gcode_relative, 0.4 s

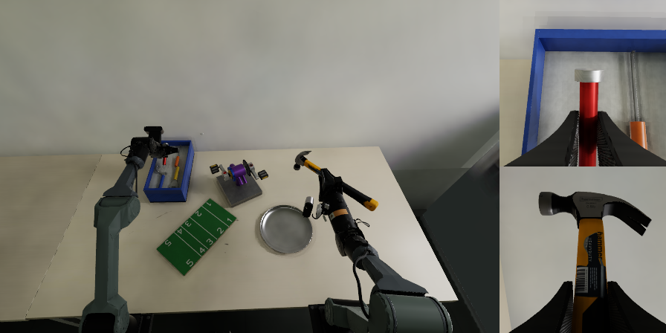R 357 -303 282, 100 8 -1, 1 1 100, 26. L 642 289 110, 59 -1 -81, -3 -100 -1, 13. Camera -111 -55 895, 64 -2 -77, -4 -100 0

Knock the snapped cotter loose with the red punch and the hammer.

T1 G91 G1 X0.0 Y0.0 Z0.0 A0.0 B0.0 C0.0 S0.0
T2 G91 G1 X5.2 Y-0.4 Z-16.3 A0.0 B0.0 C0.0 S8.4
